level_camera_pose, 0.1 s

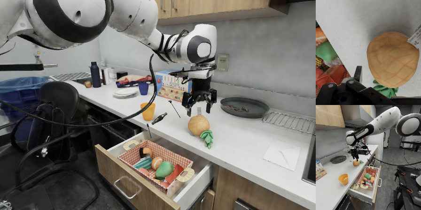R 169 309 671, -1 100 -1, 94 1 34, 88. Camera 599, -1 36 93, 100 1 0
R542577418499600499594501534088

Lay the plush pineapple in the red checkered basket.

R543587419500600500593500536088
